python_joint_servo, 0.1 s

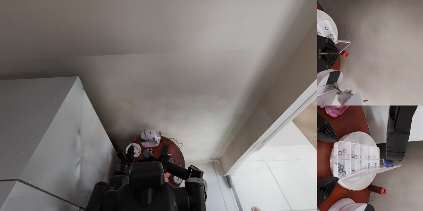R joints -31 -21 70 -85 -37 20 -8, 442 123 18, 52 63 -57, 77 -64 0, 67. L joints 18 7 -7 -115 31 18 17, 482 182 111, 92 -4 -40, 12 -92 38, 0. Camera -113 -70 1346, 66 -1 -75, -3 -100 -2
right.servo_j([-0.541, -0.363, 1.215, -1.477, -0.645, 0.354, -0.148])
right.gripper.move(0.067)
left.servo_j([0.308, 0.122, -0.120, -2.011, 0.550, 0.317, 0.296])
left.gripper.move(0.000)

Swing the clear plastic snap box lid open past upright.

right.servo_j([-0.541, -0.365, 1.213, -1.477, -0.646, 0.354, -0.151])
right.gripper.move(0.026)
left.servo_j([0.243, 0.126, -0.172, -1.992, 0.571, 0.325, 0.372])
